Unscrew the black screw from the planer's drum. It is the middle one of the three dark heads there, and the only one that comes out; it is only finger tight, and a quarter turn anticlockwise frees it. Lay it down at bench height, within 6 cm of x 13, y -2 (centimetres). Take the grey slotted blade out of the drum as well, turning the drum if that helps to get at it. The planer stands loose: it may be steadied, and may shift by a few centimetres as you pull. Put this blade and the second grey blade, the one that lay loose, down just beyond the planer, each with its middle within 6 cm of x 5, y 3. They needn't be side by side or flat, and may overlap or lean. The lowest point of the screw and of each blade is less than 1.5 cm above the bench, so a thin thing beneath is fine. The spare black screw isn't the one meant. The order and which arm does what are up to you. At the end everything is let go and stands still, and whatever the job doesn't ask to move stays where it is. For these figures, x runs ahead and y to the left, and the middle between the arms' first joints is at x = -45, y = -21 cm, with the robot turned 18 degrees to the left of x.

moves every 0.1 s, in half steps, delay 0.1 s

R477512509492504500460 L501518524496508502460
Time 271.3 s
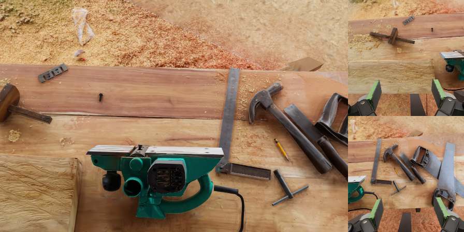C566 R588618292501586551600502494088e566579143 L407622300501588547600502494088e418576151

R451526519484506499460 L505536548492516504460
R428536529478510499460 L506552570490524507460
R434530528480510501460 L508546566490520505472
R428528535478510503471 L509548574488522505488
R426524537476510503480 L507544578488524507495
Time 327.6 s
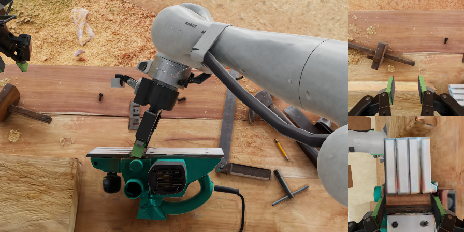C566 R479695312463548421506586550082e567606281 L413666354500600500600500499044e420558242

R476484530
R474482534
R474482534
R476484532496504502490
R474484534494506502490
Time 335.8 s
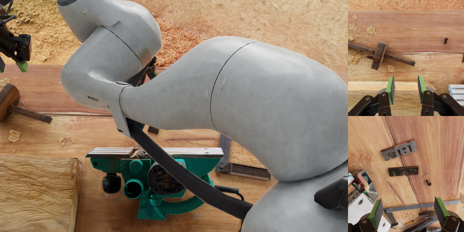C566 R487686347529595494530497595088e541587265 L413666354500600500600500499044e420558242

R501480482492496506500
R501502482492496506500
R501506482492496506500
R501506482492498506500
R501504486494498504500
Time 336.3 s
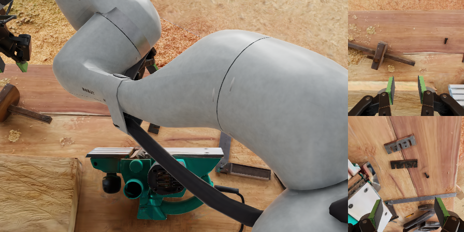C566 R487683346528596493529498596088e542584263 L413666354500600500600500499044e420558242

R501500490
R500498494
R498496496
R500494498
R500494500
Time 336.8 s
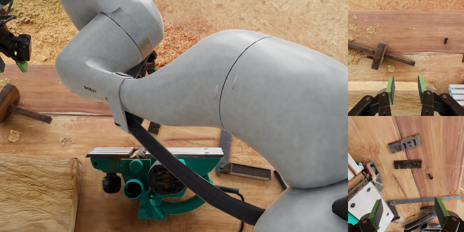C566 R487684345527596491529501596088e542584263 L413666354500600500600500499044e420558242

R502494500
R502496500
hold
hold
hold
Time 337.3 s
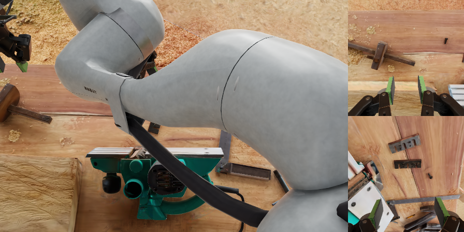C566 R487683345527596492528500596088e542583263 L413666354500600500600500499044e420558242

hold
hold
hold
hold
hold
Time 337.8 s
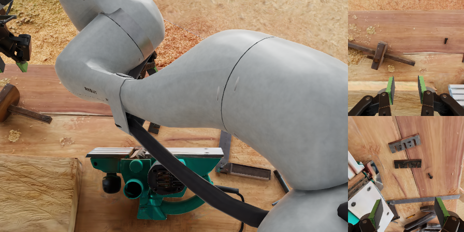C566 R487683345527596492528500596088e542583263 L413666354500600500600500499044e420558242

hold
hold
hold
hold
hold
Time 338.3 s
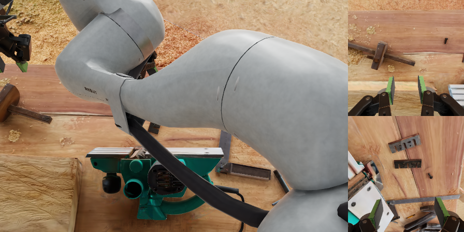C566 R487683345527596492528500596088e542583263 L413666354500600500600500499044e420558242

hold
hold
hold
hold
hold
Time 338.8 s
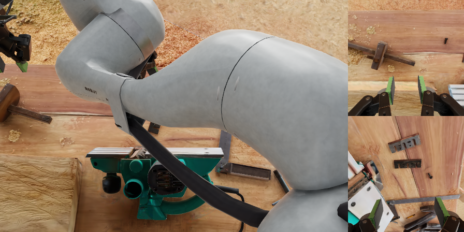C566 R487683345527596492529500596088e542583263 L413666354500600500600500499044e420558242

done
